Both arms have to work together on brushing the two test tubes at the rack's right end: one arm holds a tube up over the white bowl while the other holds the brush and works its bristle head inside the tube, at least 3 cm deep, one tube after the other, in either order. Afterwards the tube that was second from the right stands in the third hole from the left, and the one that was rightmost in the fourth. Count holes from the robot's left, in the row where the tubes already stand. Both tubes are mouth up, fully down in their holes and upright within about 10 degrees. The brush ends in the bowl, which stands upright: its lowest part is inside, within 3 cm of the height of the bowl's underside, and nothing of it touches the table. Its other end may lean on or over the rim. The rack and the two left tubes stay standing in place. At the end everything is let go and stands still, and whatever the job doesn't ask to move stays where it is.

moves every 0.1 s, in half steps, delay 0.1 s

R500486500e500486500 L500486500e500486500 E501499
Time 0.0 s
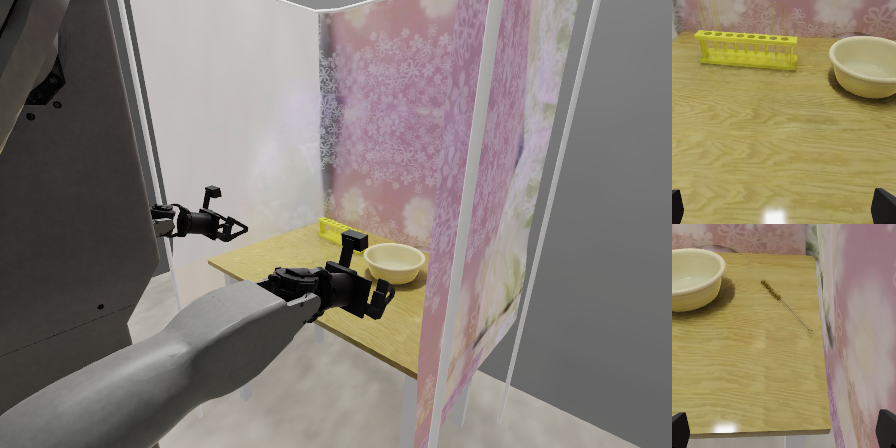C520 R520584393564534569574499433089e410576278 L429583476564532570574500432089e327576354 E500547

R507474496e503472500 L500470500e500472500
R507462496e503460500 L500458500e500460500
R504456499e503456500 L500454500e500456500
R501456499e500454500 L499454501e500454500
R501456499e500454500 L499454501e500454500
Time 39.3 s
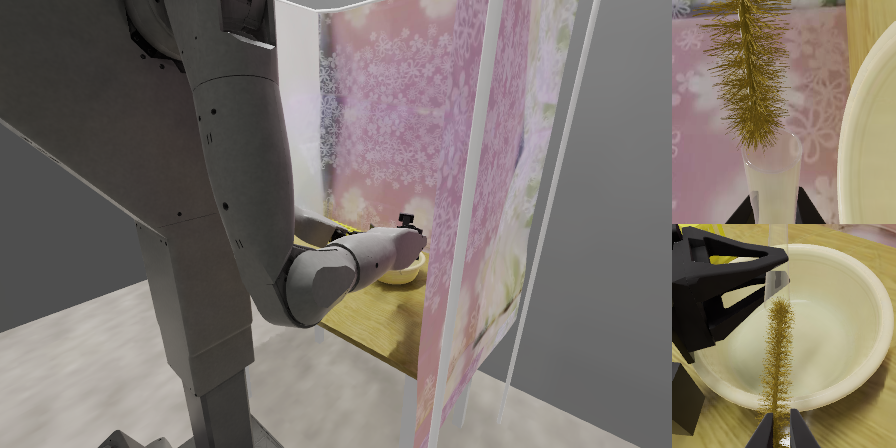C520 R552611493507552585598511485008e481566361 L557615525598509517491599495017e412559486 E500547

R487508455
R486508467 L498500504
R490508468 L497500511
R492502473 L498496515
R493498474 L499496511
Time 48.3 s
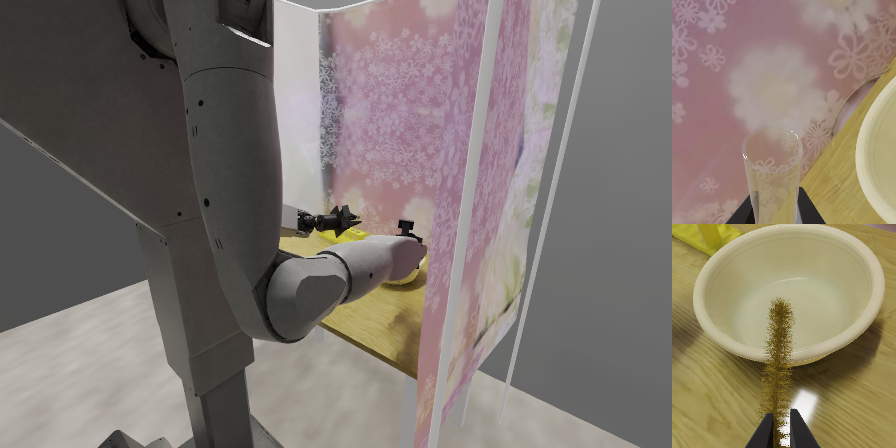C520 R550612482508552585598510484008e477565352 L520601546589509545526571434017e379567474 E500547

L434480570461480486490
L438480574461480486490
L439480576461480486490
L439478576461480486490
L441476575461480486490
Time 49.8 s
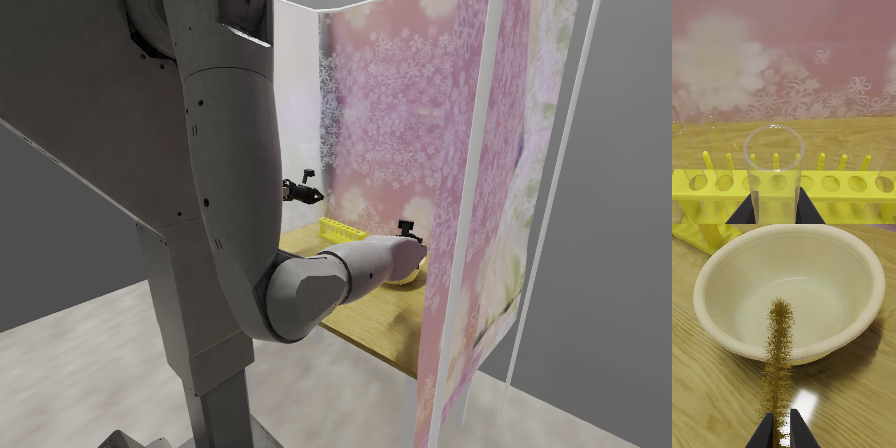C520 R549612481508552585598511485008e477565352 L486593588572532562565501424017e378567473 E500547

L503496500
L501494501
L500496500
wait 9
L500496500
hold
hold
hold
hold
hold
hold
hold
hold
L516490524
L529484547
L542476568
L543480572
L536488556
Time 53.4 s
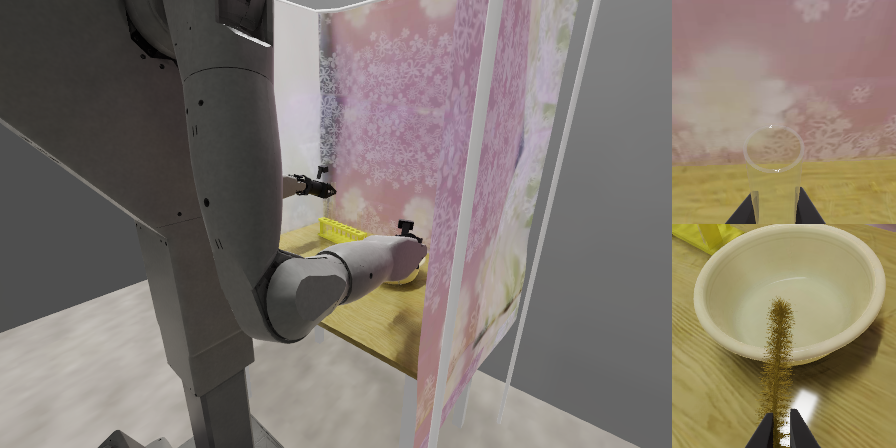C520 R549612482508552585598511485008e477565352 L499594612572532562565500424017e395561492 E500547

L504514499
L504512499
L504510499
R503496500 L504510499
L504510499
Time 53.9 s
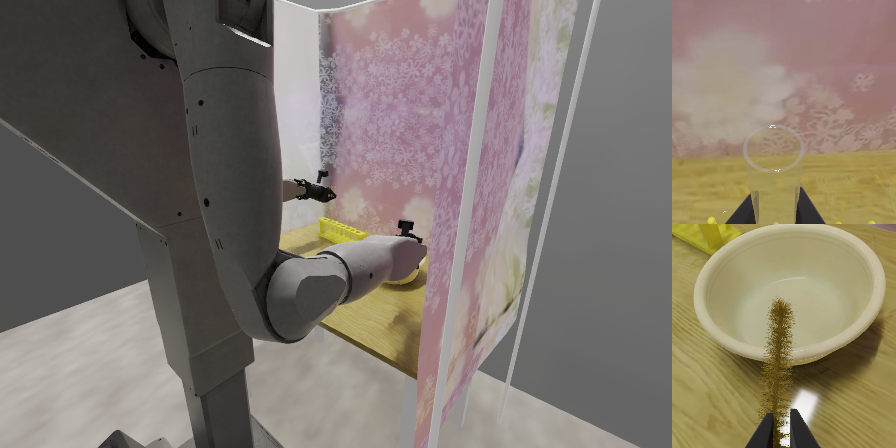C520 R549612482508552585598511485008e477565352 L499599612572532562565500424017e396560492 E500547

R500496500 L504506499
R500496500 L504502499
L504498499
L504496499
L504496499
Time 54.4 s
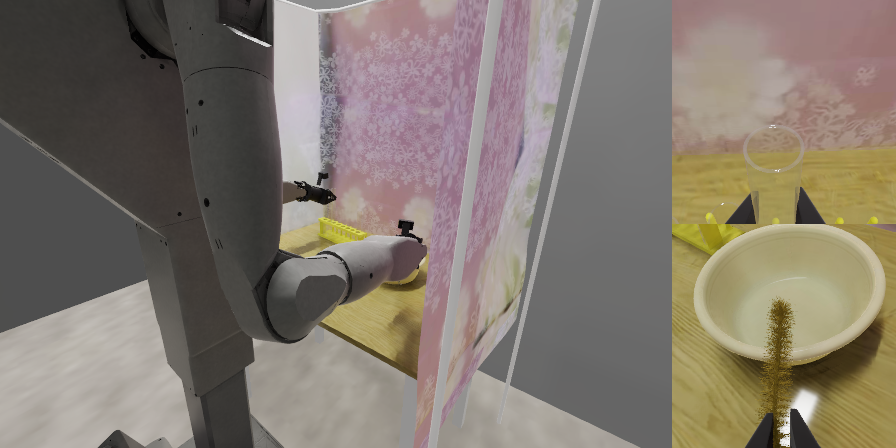C520 R549612481508552585598511485008e477565352 L499600612572532562565500424017e397560492 E500547

L504496499
L504496499
L503496500
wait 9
L499512499
L499526499
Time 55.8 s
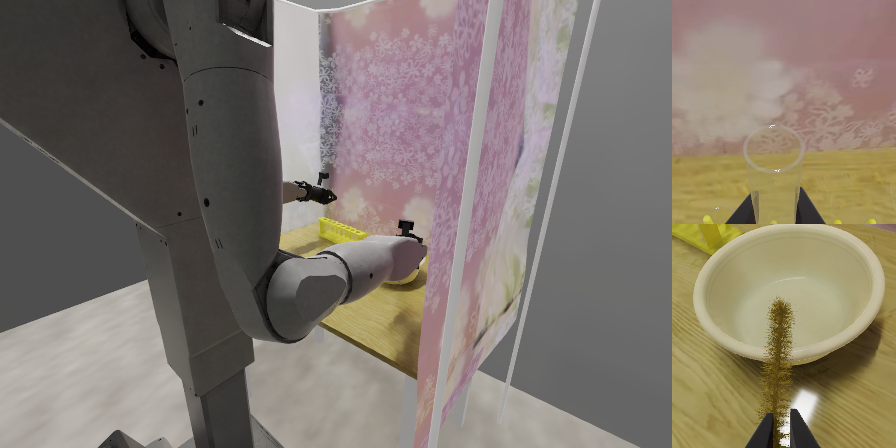C520 R550612481508552585598511485008e477565352 L500600612572531562565500424017e398560493 E500547

L499548496
L502560493
L503556495
L502548496
L501532499
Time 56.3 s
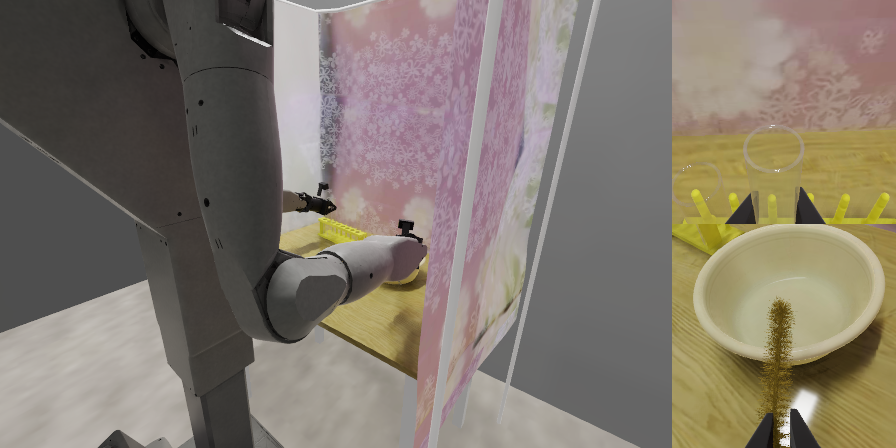C520 R550612481508552585598511485008e477565352 L499614611572531562565500424017e401559494 E500547

L503520500
L501510499500500500514
L501500499500500500512
L501498499500500500510
hold
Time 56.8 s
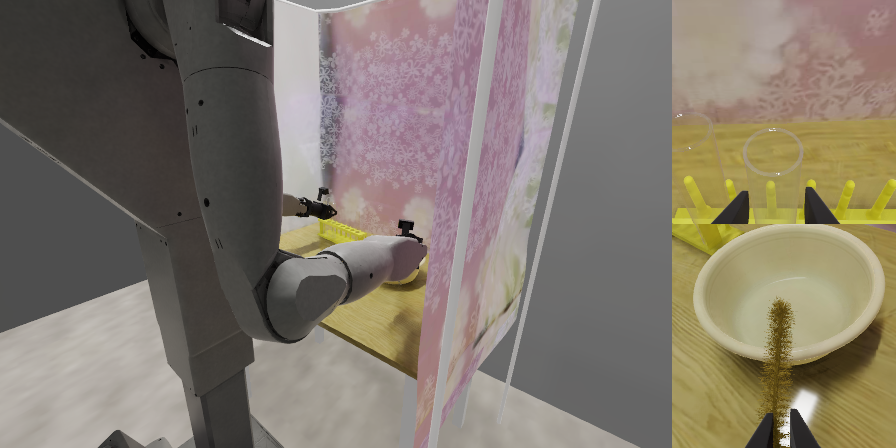C520 R550612481508552585598511485008e477565352 L499617611572532562565500424027e402559494 E500547

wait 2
L495498494
L488498489
L476500479
L462504470
L463512453499500501518
L468512443497500503518
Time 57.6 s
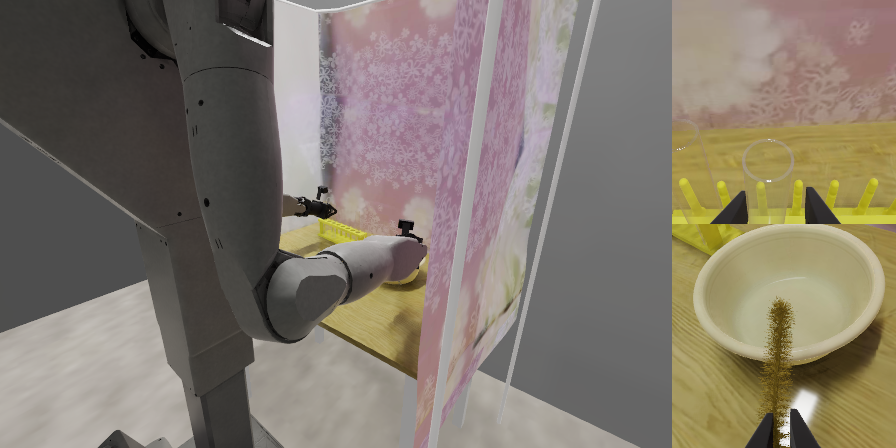C520 R550612481508552585598511485008e477565352 L497615605573530561564501423034e398561489 E500547

L497506430497500503511
L523498423
L550498412496498501500
L571494402
L573492414496500501500
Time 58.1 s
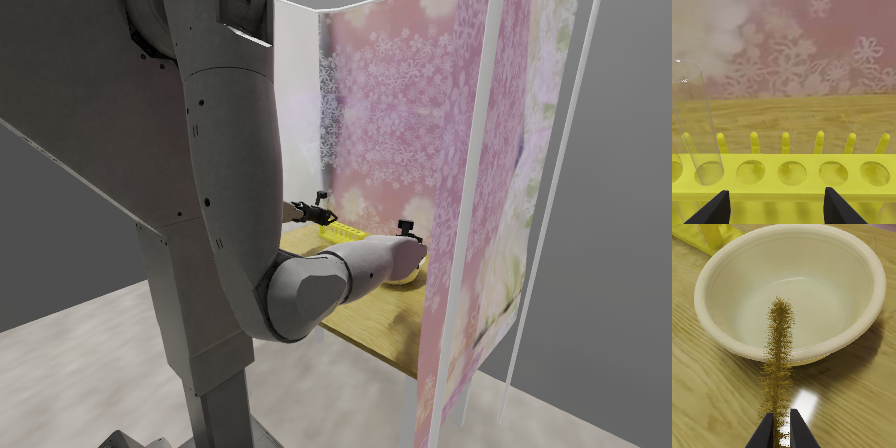C520 R549612482508552585598511485008e477565352 L502616587572533562565500424044e394566477 E500547

L564494427
L547496453
L537498470
L522500486
L513498494
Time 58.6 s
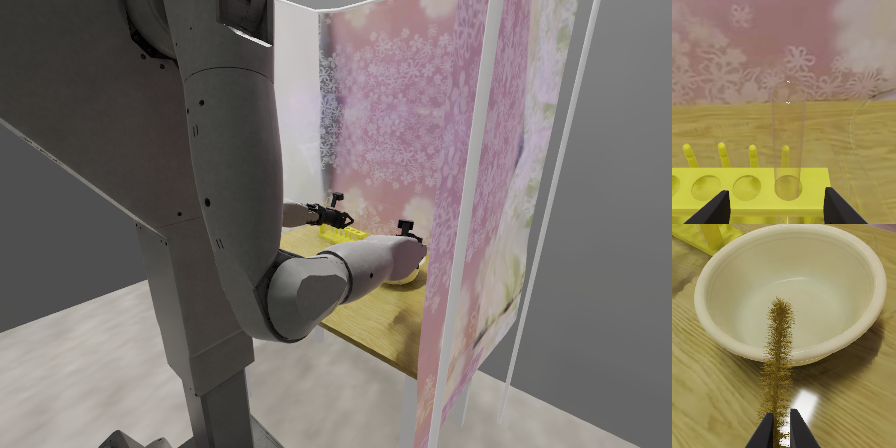C520 R549612482508552585598511485008e478565352 L516614574572532561565499424044e400566469 E500547

L504498502
Le495496510
Le492496509
L496502501
L493500507
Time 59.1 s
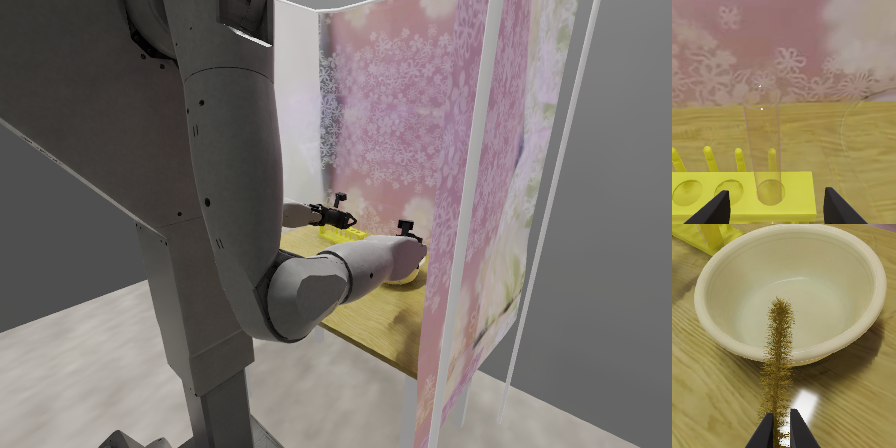C520 R549612482508552585598511485008e478565352 L518614573573532561564500423044e400566470 E500547

L491500508
L494500505
L496500504
hold
hold
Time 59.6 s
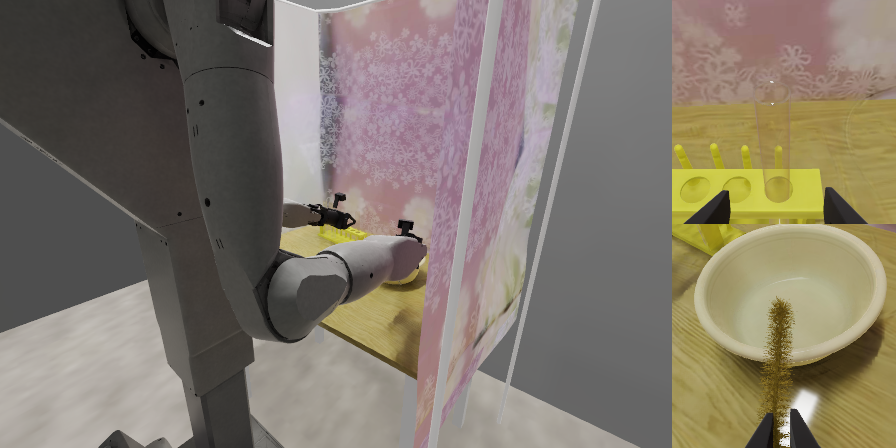C520 R549612482508552585598511485008e478565352 L517614574572533561564500424044e401566471 E500547

hold
L500496500
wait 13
L515498514
L527498524
L528492523
L529486520
L528490513
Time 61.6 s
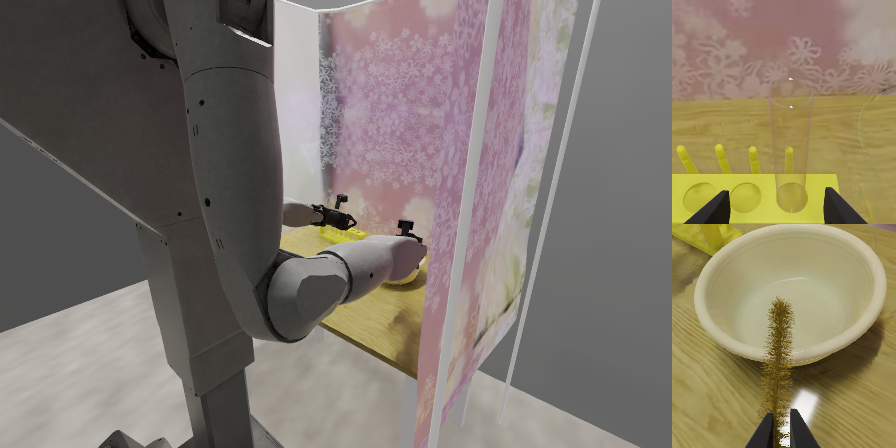C520 R549612482508552585598511485008e478565352 L519615579571534561565501424044e404564474 E500547

L526492511500500500500
L522492510
L518492508
L518494505500500497483e507490520
L518496505500500497483e506490519
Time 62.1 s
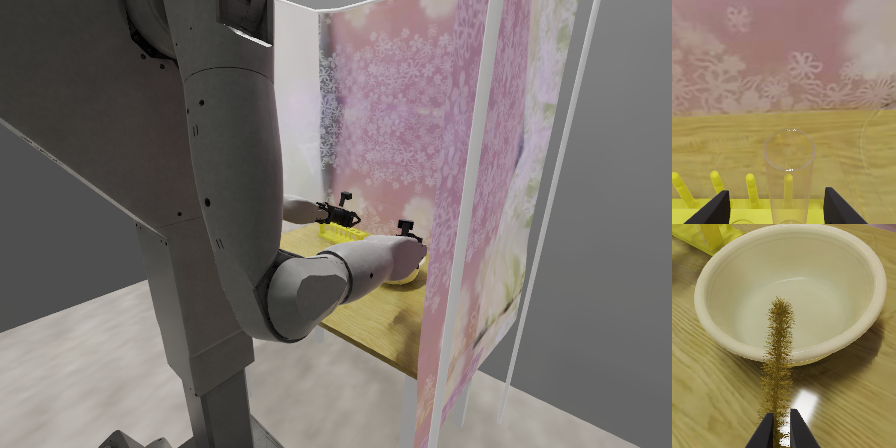C520 R549612482508552585598511485008e478565352 L523615582570534562566500425037e409563478 E500547

L520494504501502499491
L512492508
L510490505503500500474
L507492499501500501474
L503494497500502500484
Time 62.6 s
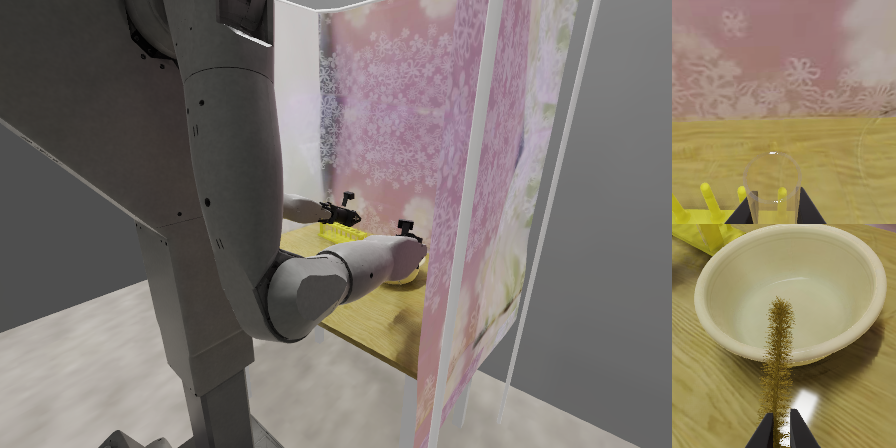C520 R549612482508552585598511485008e478565352 L525615583571534562566500425017e410561480 E500547

L503494497501502499484
L504496496501502499484
L504496496
L503496497
L501496499
L501496499
L503496500
hold
L500496500
L500494500
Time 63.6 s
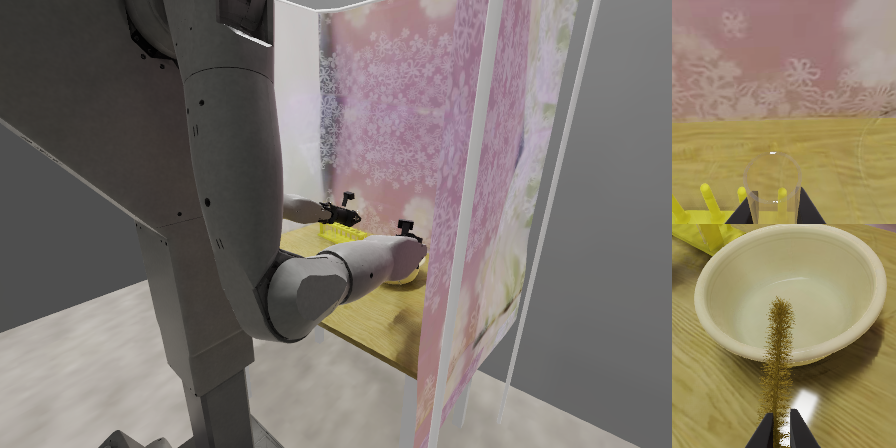C520 R549612482508552585598511485008e478565352 L525615583571534562566500425017e410562480 E500547

L500496500
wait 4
L500488500
L500480500
L500458500
L499444501
L497426503
L493422501
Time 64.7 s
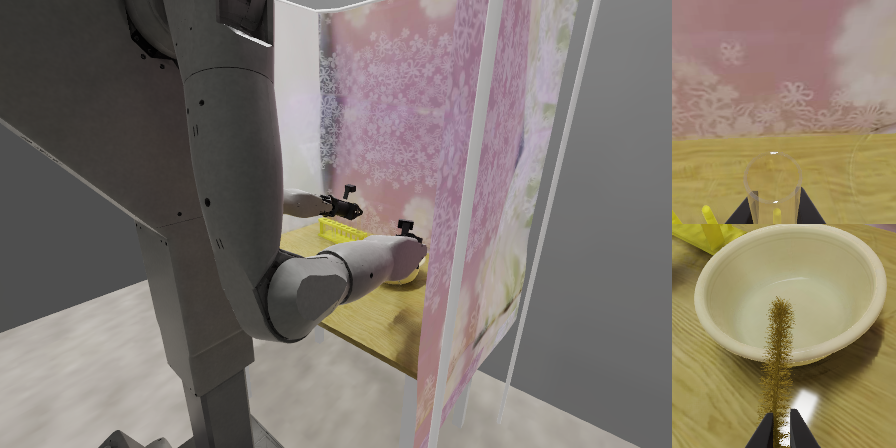C520 R549612482508552585598511485008e478565352 L527604582572533561565500424017e408562479 E500547

L495422497501500501490
L498426494504500502490
L505450482515504505490
L512468471524510508490
L521496452532516512490
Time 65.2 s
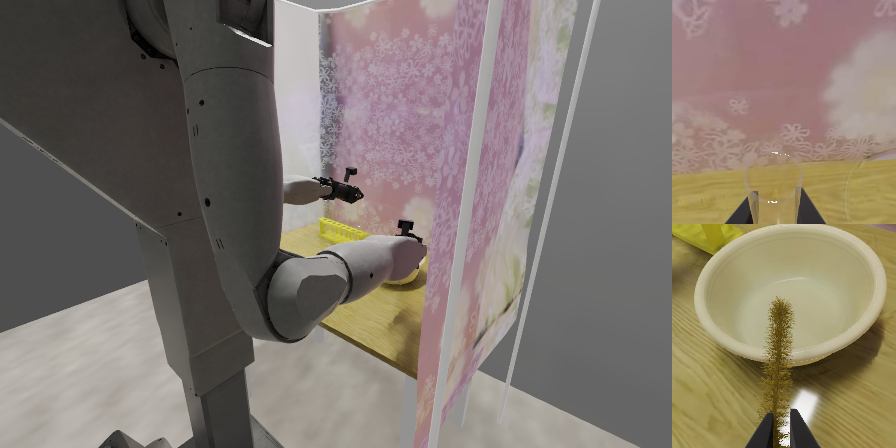C520 R549612482508552585598511485008e478565352 L529588579573529561562509422017e404564479 E500547

L522514446536518513490
L521524442539518514490
L522524443540520515490
L523522445540520515490
L526520448542520514490
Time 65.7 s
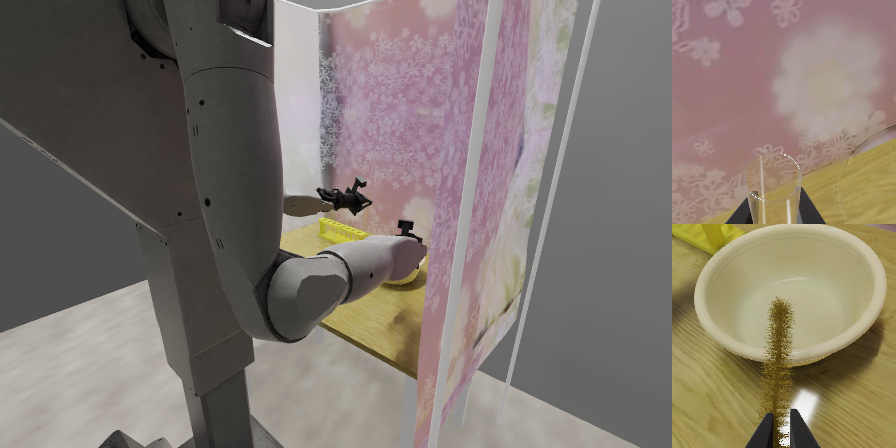C520 R549612482508552585598511485008e478565352 L537594560582517554541547422017e399564481 E500547

L527518449542518514490
L530514449542518514490
L530516449543520513490
L530520447543520513490
R501498501 L528528451542520514490
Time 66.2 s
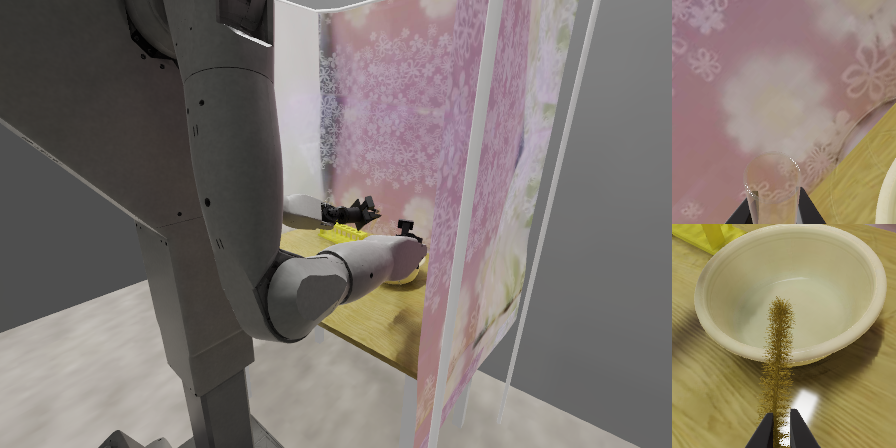C520 R549612482508552585598511485008e478565352 L544600546589510544522576438017e399563484 E500547

R500498503 L530528449540520512490
R500496506 L531526448540520512490
R501496510 L534526448542520511490
R502498514 L536528447543520513490
R503498516499502501493 L536526447542520514490
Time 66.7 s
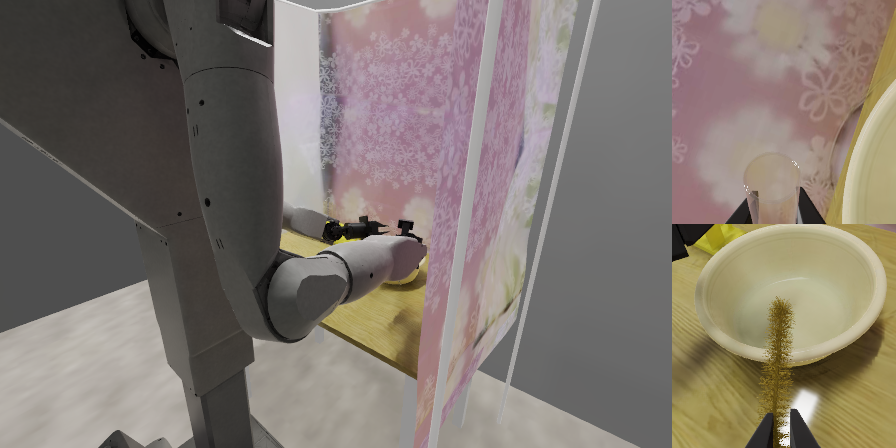C520 R549612482507552585598511485008e478565353 L551612530596508528500596472017e405560488 E500547

R502496517 L534518451536516511490
R503494516 L531514459531514508490
R501496513 L524506470522510504490
R499500508 L518500481515506502490
R500500506 L507496496508502501490
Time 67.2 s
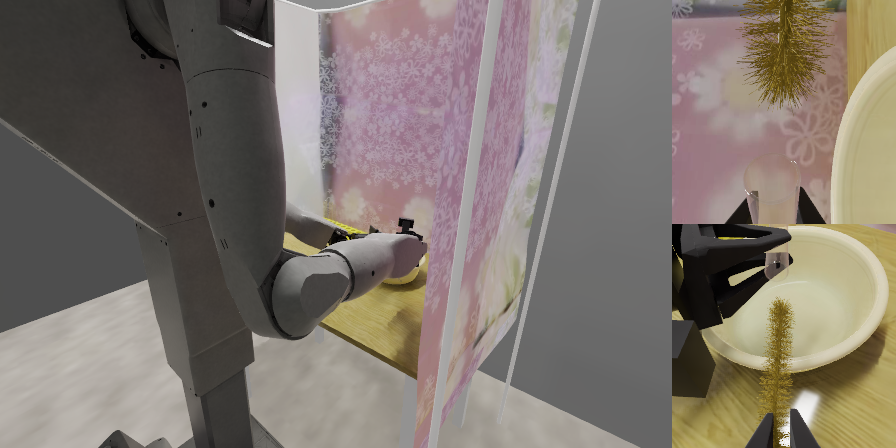C520 R550612484507552585598511485008e479565354 L557615520598509519492599493017e410558489 E500547

R500498506 L503494500
R501498504 L501494501
R501496504 L500494503
R500498503 L500494503
L501494501
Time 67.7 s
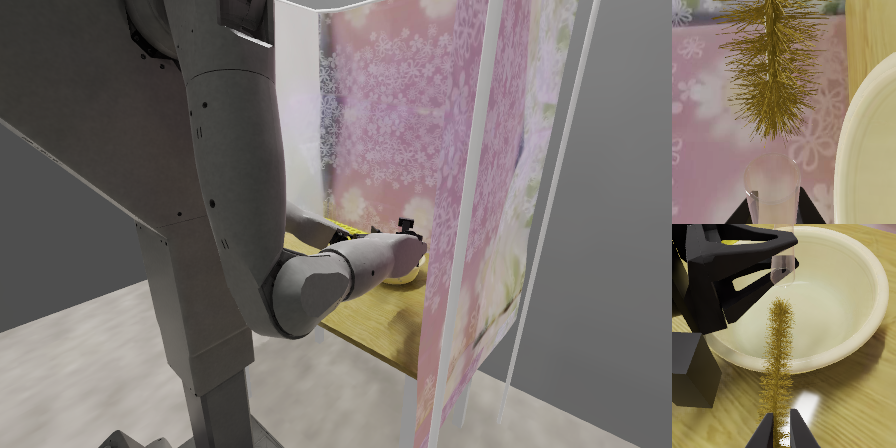C520 R550612485507552585598511485008e479565355 L558615520598509519492600494017e411558489 E500547

L501496501
L500496500
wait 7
R500496500
hold
R500496500
R500496500
hold
hold
hold
hold
hold
L501496501
R504494510
R506494519
R505494527
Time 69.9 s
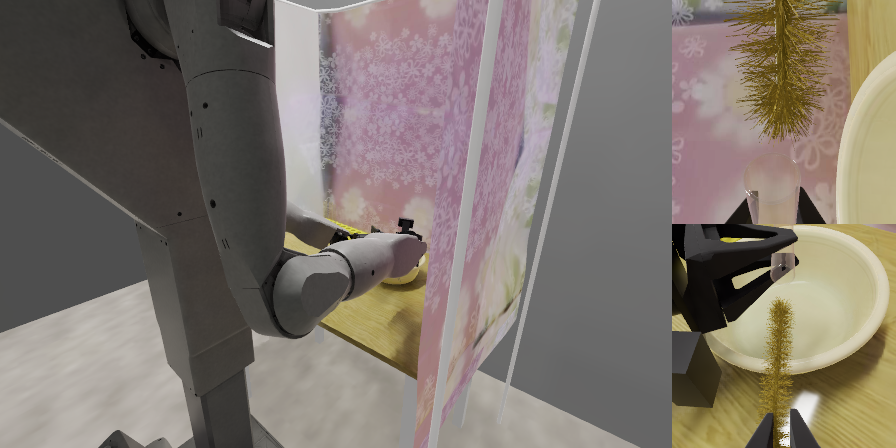C520 R550612486507553585598511484008e479565356 L558615520598509519492600494017e411558489 E500547

R504494526
R503496516
R502498511
R503500513
R502500511
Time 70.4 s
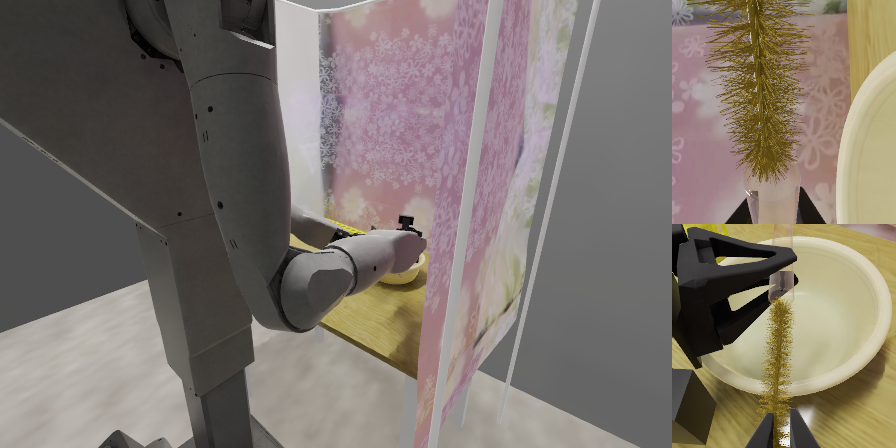C520 R551612490508553585598511484008e480566360 L558615520598509519492600494017e411558489 E500547

R501498513
R501498513
R502498514
R501498513
R501498507
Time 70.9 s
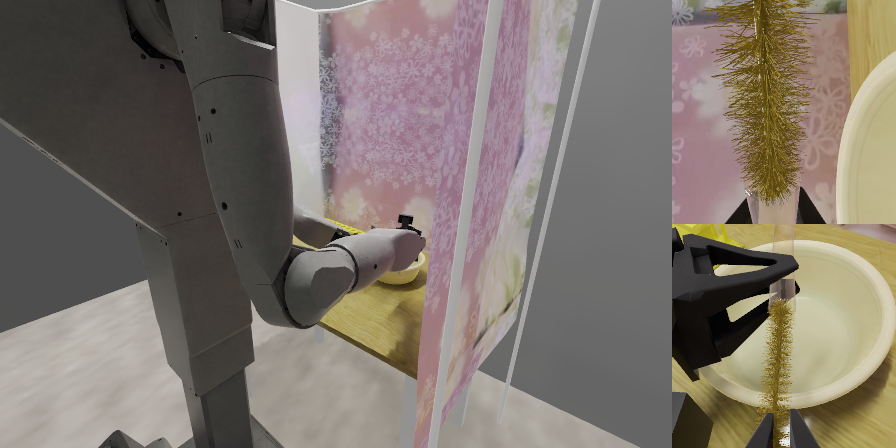C520 R551612493507552585598511485008e481566362 L558615520598509519492600494017e411558489 E500547

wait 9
R500496500
hold
R500496500
R500496500
R501496501
R501496501
R500496500
hold
hold
hold
hold
hold
hold
hold
hold
R503498516
R505500533
R508498554
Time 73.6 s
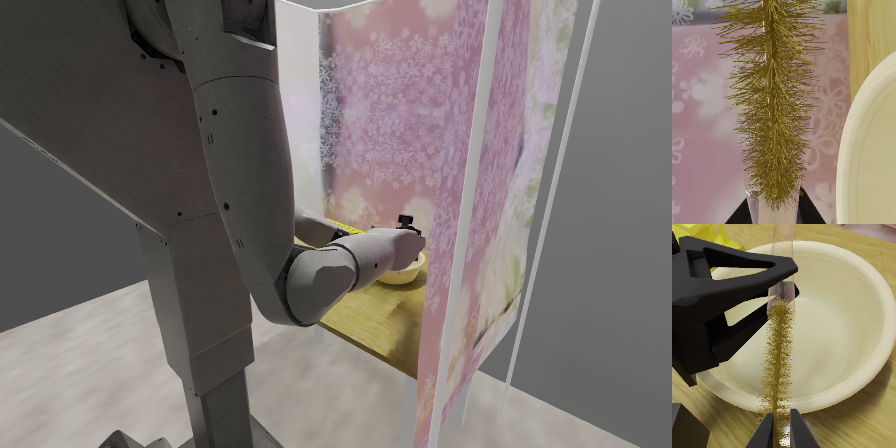C520 R552613496507553585598511484008e482566366 L558615520598509519492600494017e411558489 E500547

R512494567
R511494557
R509492543 L500496500
R505494509
R501494486
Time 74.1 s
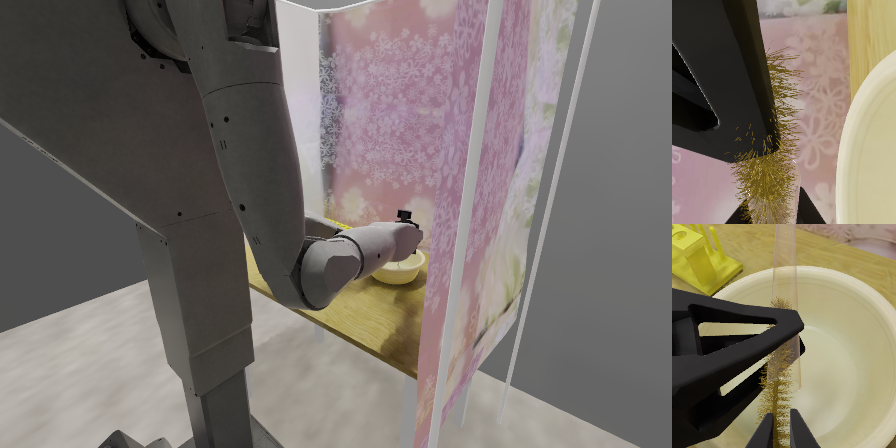C520 R553612507507553585598511484008e484567374 L558615520598509519492600494017e411558489 E500547

R496496466
R493496453
R497498463
R500500482
R502498517
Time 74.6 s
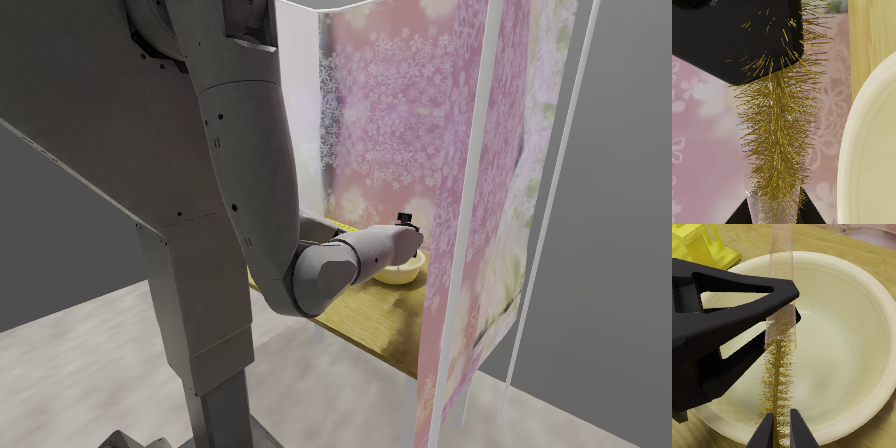C520 R552613500508553584598511484008e483567371 L558615520598509519492600494017e411558489 E500547

R506498537
R509492543
R508490539
R502494509
R500496484
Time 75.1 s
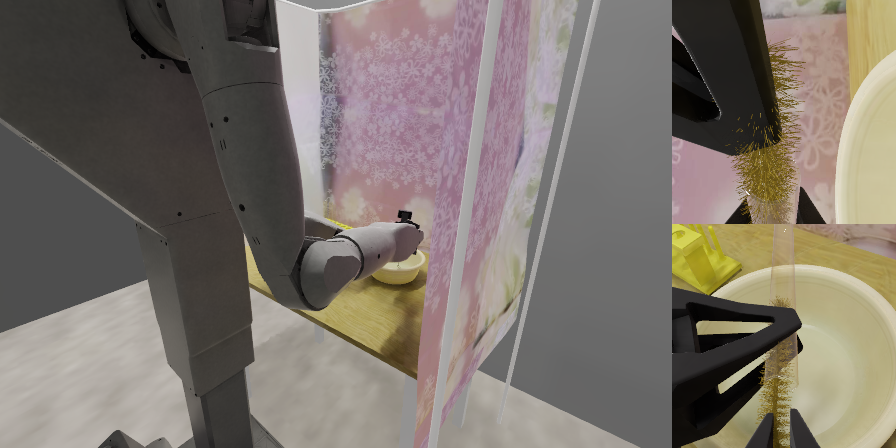C520 R553613507507553585598511484008e484567373 L558615520598509519492600494017e411558489 E500547

R496496466
R493496453
R497498463
R500498482
R502496517
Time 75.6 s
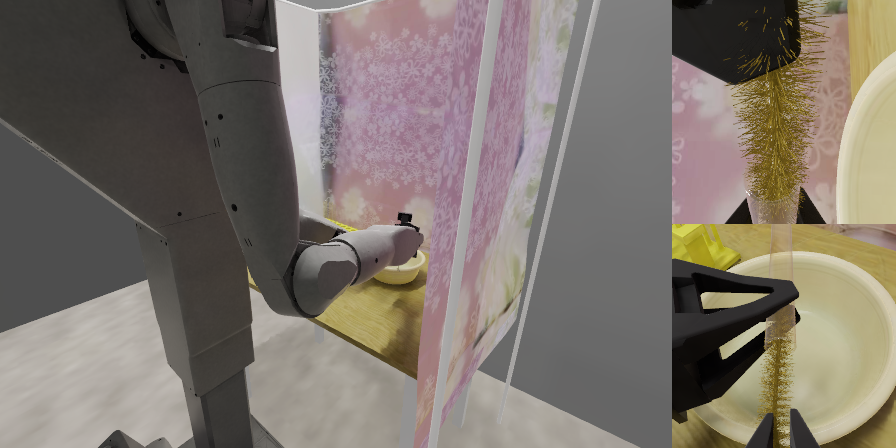C520 R552614500508553584598511484008e483567371 L558615520598509519492600494017e411558489 E500547

R506498537 L500496500
R507492544
R508492539 L500496500
R501494504
R499496474
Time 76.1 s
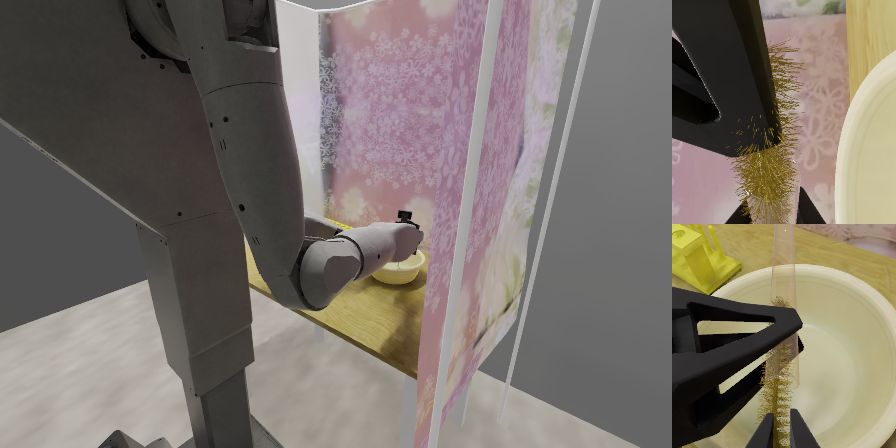C520 R553613507507553585598511484008e484567372 L558615520598509519492600494017e412558489 E500547

R492494443
R488494420
R487496404
R486496403
R488498433 L493496507494498500490
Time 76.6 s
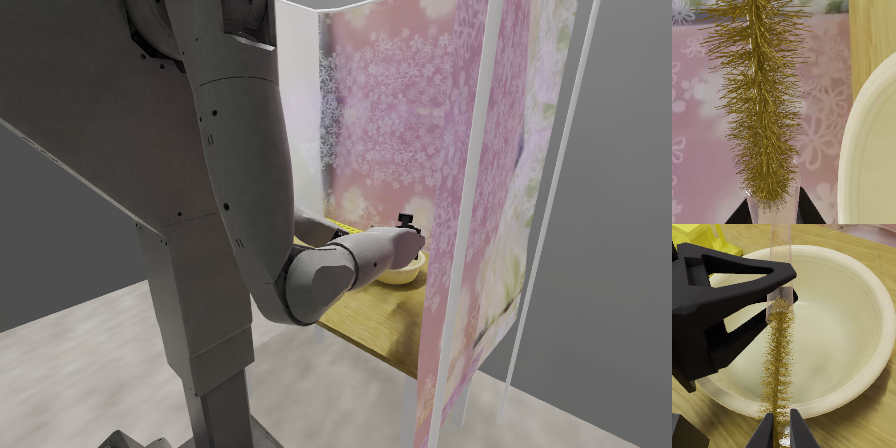C520 R551612490508553585598511484008e480566362 L558615520598508519493600494017e411558489 E500547

R492498461 L485492513489494496490
R494496476 L468486531481490493490
R496490480 L455482540474486491490
R495490483 L439482549467484490490
R500494482 L429482555462480488490
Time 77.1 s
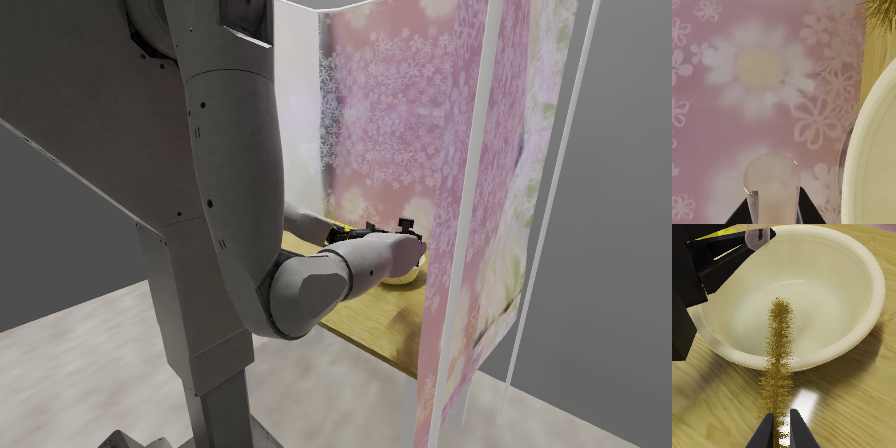C520 R550611483509553585598511483008e478565354 L551610529596507527500597476017e404560489 E500547

R498500489 L426480558460480488490
R497498497 L429478553460482488490
R502502514497498500493 L433476551461482486490
R504508526494498500493 L432474553460480485490
R504518547492498500493 L432474553458480486490
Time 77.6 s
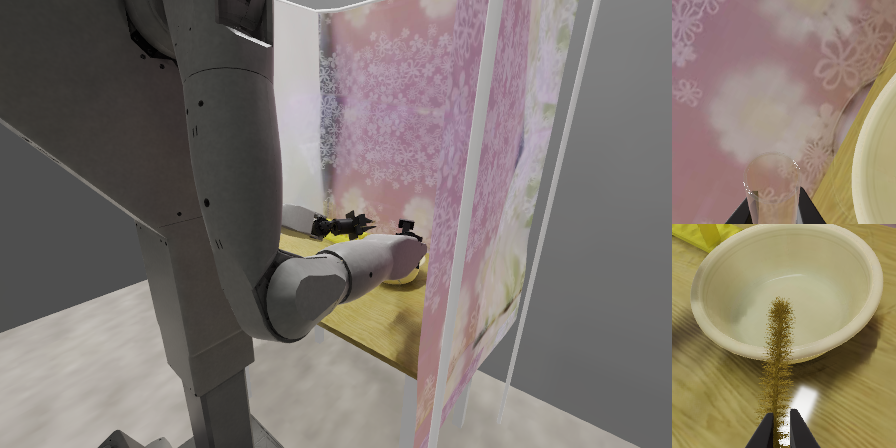C520 R549614483507555583598511484008e479565356 L534604545590508542519581444017e389563486 E500547

R515518565492500497493 L432476553461480486490
R520522576489500494493 L432476553461480486490
R512524586488498495493 L433476554460480488490
R512526586489498497493 L433476551460480488490
R519524585489500497493 L435476553461480486490
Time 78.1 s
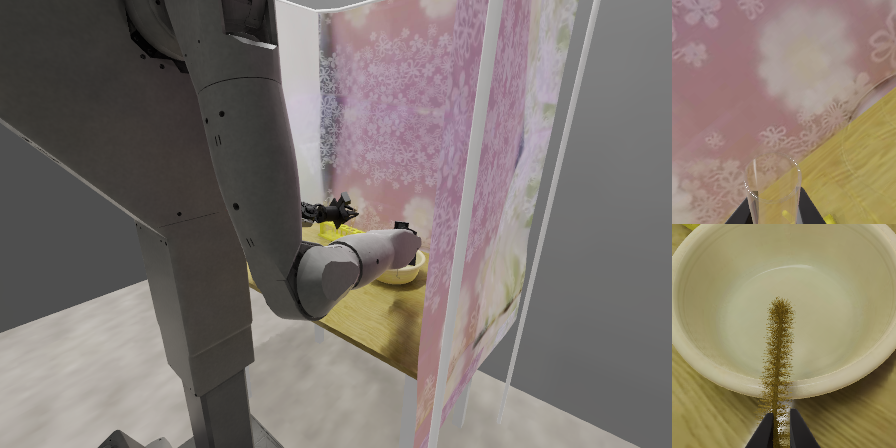C520 R551623501508565576599505485008e486566373 L516597561582516555541549423017e379565481 E500547

R518526583488500495493 L435476553461480486490
R516524584488500495493 L435476553460480488490
R511522581489498497493 L435472553461480486490
R511520576490500498493 L438472553461480486490e496504471
R514512557493500498493 L446476545465484488490e503504473
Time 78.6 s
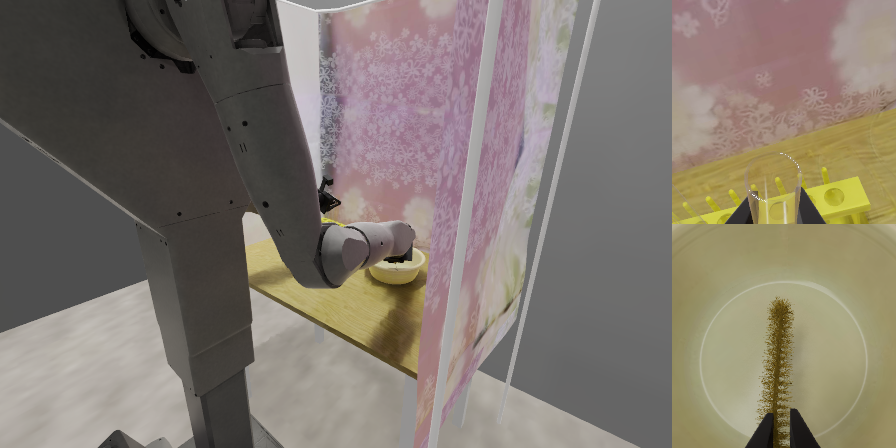C520 R554631518510572569599501485008e491565390 L500592577574527561558519421017e374566477 E500547

R510506542495500497493 L457480533468486488490
R506500522 L473486518476490492490
R504498507 L482490510485494495490
R501498501 L493494504493498498490
R503498500 L497496500
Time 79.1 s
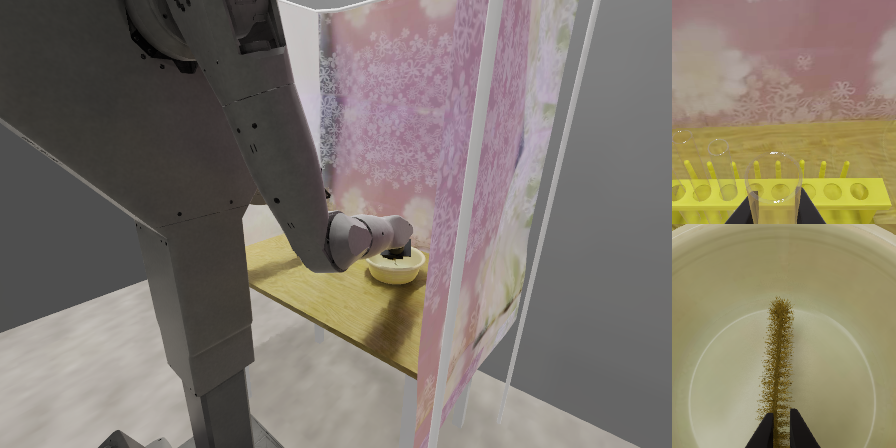C520 R555632524511573567599499485008e493563399 L492589583571533562566501425017e375567475 E500547

hold
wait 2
R500498500 L516494521
R500500500 L532490542501498501490
R500502500 L543486558504498502490
R500504500497500500493 L550478565
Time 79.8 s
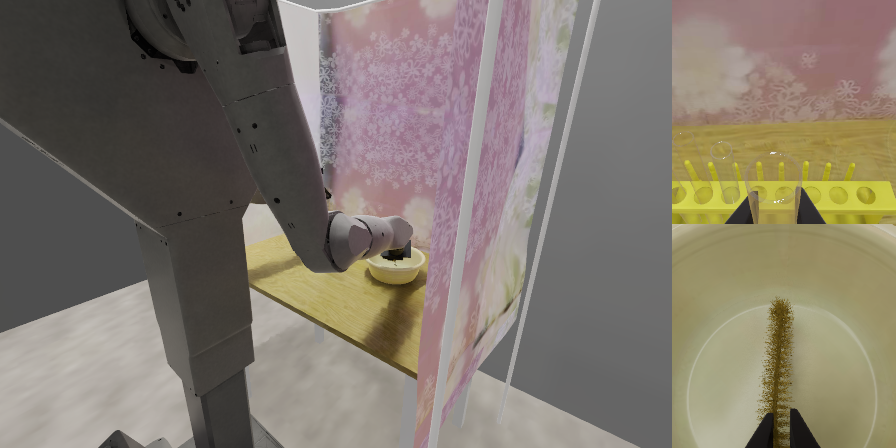C520 R555633523511574567599499485008e493563399 L495591589570535563566502425017e379566478 E500547

R500502503 L539484551504500502490
R501502504499500501493 L538486549
R500504503499500501493 L539492551504500502490
R500502503 L528498534
R497504503497498500493 L523494523
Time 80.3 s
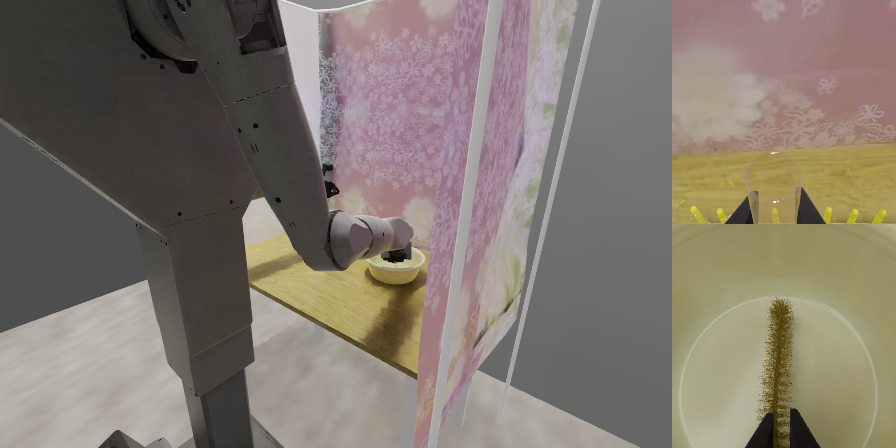C520 R555635523511575565599499485008e493563400 L503590601568535564567505426017e389563488 E500547

R498506504496498501493 L521494521
R498508504 L519506515
R501506504496500501493 L511512509
R500506503 L507516502
R497504503 L506520500
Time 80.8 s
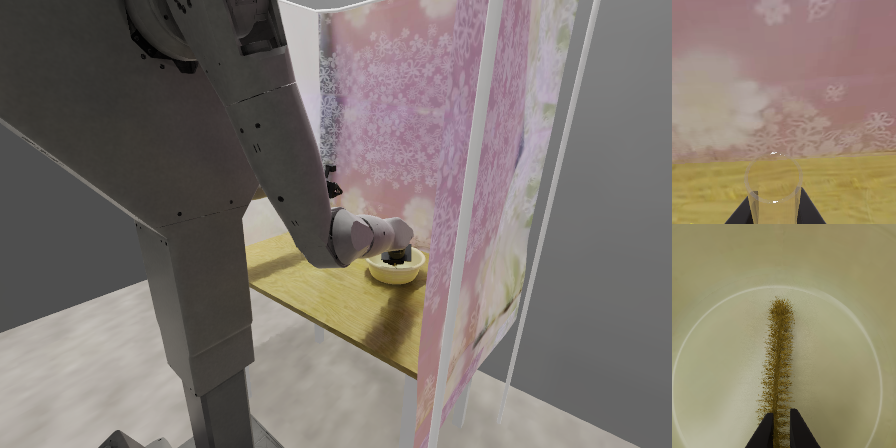C520 R555638523510577563599499485008e494562402 L506592604569534564567505426017e393561491 E500547

R497500503 L506518498
L506512498
L504508499
R498498504499500501493 L504510499
L506512498
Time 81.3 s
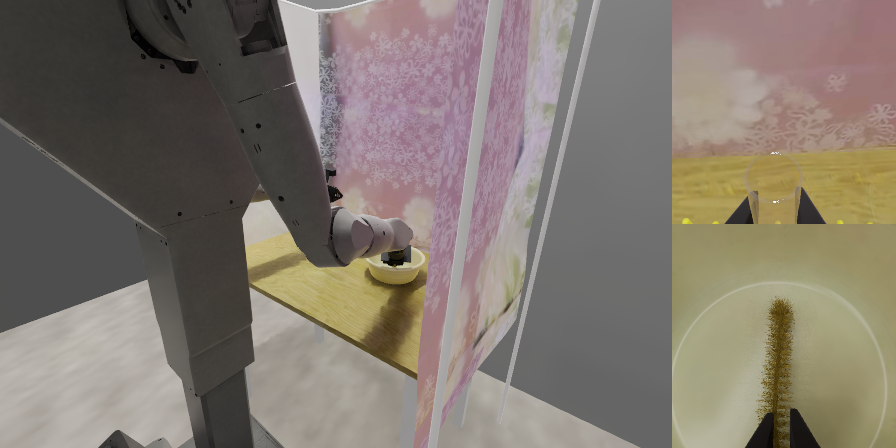C520 R555639523510578562599499485008e494562402 L506596604569533564567505426017e394561491 E500547

L506514498
R500498500 L504510496
L506502498
L504498499
L503498497
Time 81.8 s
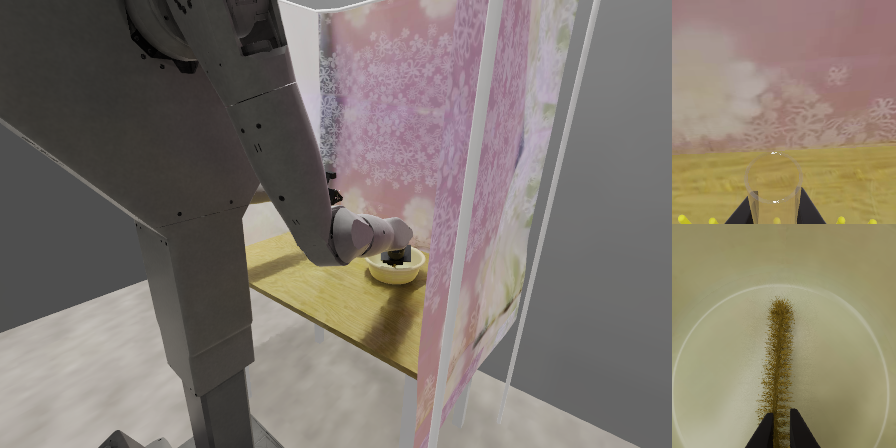C520 R555639523510578562599499485008e494562403 L506598604569534564567505426017e395561491 E500547

L503498497
L503496497
L503496497
L503498497
hold
L503496500
R500496500
hold
R500496500 L500496500
L500496500
R500496500 L500496500
hold
L500496500
hold
L499512501
L499526501
L499544501
L497556503
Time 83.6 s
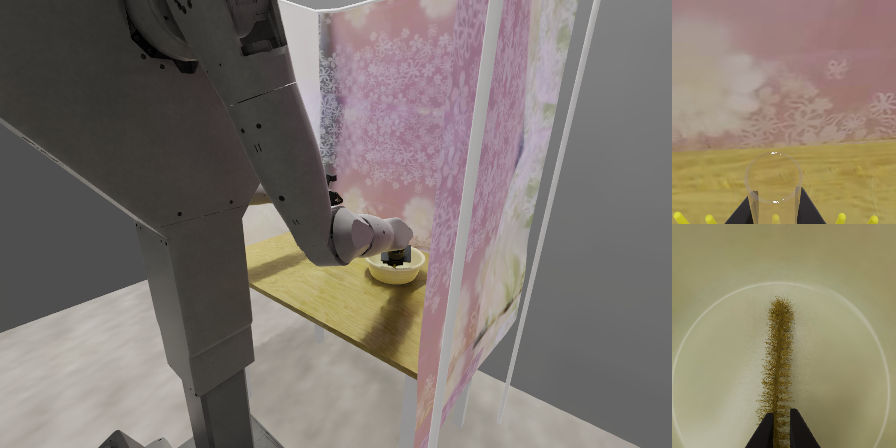C520 R555639523510578562599499485008e494562403 L506603604569534564567505426017e396561491 E500547

L497552505
L495544507497500497490
L494530508
L494522508496500496490
R501496501500500500523 L497508505497500497514
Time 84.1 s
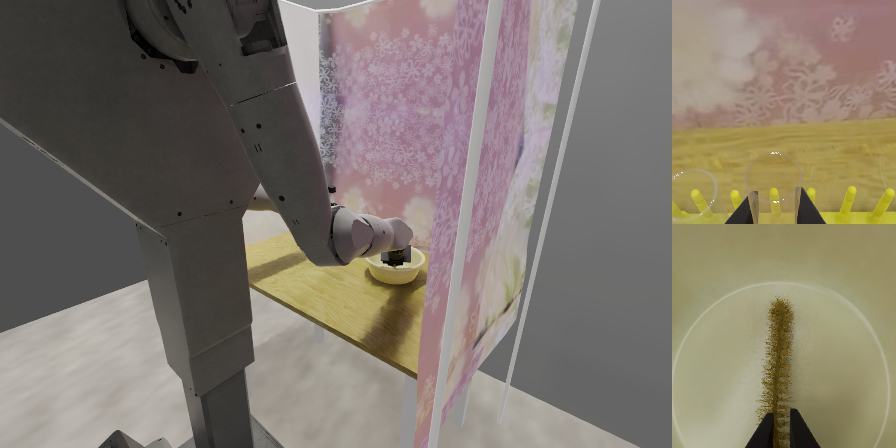C520 R555639523510578562599499485008e494562403 L506615604570534563566503425017e400560493 E500547

R501496501500500500523 L498500504499498499511
R500496500499500499518 L496498504500498500509
R500496500 L498496504
L497496505
L496496504
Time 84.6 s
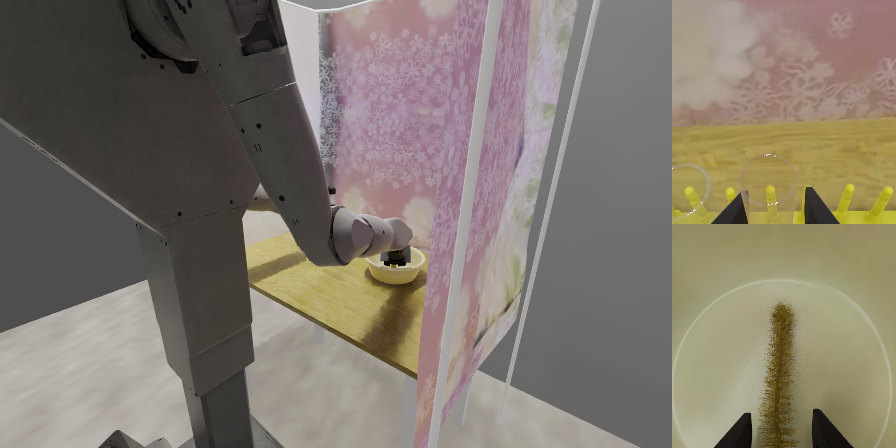C520 R555639523510578561599499485029e494562403 L506615604571534562566502425026e400559493 E500547

L496496504
R501490501503500500500 L490496498
R501484501504500499500 L488498492
R500468497510500499500 L474500480
R499450499514500498500 L464502471
R497434484520500498500 L443500457
